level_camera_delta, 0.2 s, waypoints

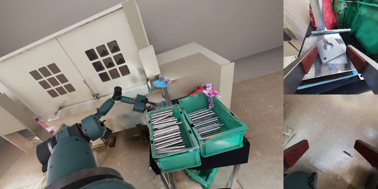R 483 835 -220, 43 87 26, 55 -2 -84, 86. L -107 574 712, 85 50 -14, -16 0 -99, 51. Base. Head 58 43. Camera 644, -18 52 83, 94 33 0

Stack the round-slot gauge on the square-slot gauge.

R500500500500500500500 L499500501500501500460 B500500500
